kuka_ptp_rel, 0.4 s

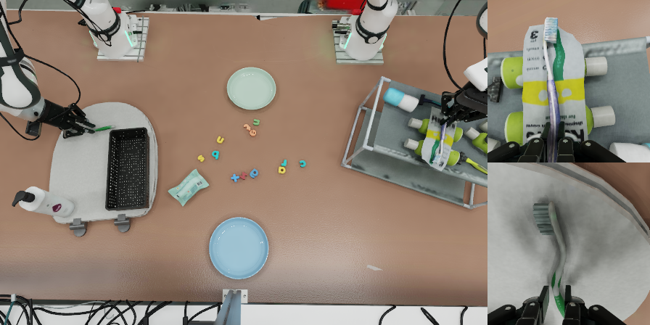R joints -8 12 -9 -143 47 133 32, 411 -544 49, -2 53 -85, -100 -4 0, 22. L joints -6 -15 21 -140 -2 134 41, 484 623 265, 20 -9 -97, -44 -90 0, 12. Camera 882 21 1035, -33 0 -95, 0 100 1

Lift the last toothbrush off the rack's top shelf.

R: PTP_REL {A1 -0.06, A2 0.35, A3 0.02, A4 0.22, A5 0.04, A6 -0.03, A7 -0.08}
L: PTP_REL {A1 -0.01, A2 -0.04, A3 0.00, A4 -0.13, A5 0.01, A6 0.09, A7 -0.02}
L: GRIP(0.1)
